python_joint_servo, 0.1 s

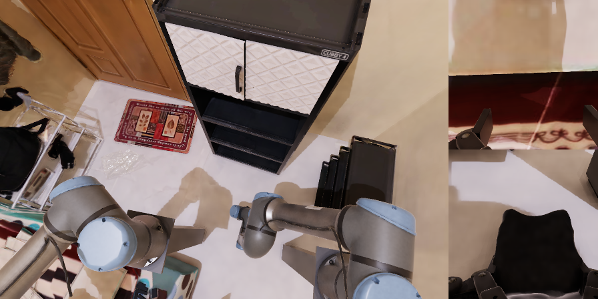R joints -7 -235 -28 -57 87 177, 164 -168 37, -4 -77 -64, -100 6 -1, 68. L joints 57 -187 -42 151 -96 -27, -468 736 388, -22 2 -97, -11 -99 0, 88. Camera 87 -5 1618, 31 14 -94, 18 -98 -8
right.servo_j([-0.115, -4.102, -0.490, -0.997, 1.525, 3.093])
right.gripper.move(0.068)
left.servo_j([0.988, -3.272, -0.734, 2.638, -1.669, -0.479])
left.gripper.move(0.088)

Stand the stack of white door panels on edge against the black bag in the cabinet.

right.servo_j([-0.124, -3.992, -0.693, -0.886, 1.500, 3.005])
right.gripper.move(0.028)
left.servo_j([0.984, -3.343, -0.660, 2.634, -1.669, -0.483])
